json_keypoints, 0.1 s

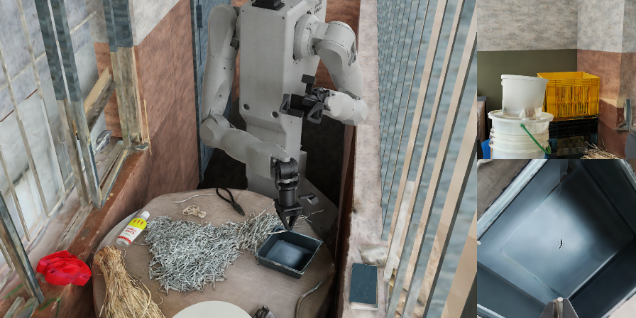R 442 263 114, 20 20 -96, 68 68 28, 5. L 363 226 508, 97 0 23, 0 -100 0, 89. Camera 1737 765 1336, -73 -39 -56, -47 88 0
{"right": {"points": [418.0, 239.6, 228.9, 433.3, 254.7, 110.2, 450.5, 271.9, 117.3]}, "left": {"points": [246.2, 226.3, 480.3, 363.1, 171.8, 507.6, 363.0, 280.9, 507.7]}}

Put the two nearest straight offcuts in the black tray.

{"right": {"points": [418.5, 239.2, 228.9, 435.3, 256.0, 110.9, 449.1, 269.8, 116.5]}, "left": {"points": [246.3, 226.1, 480.1, 363.2, 171.8, 507.6, 363.0, 280.9, 507.7]}}
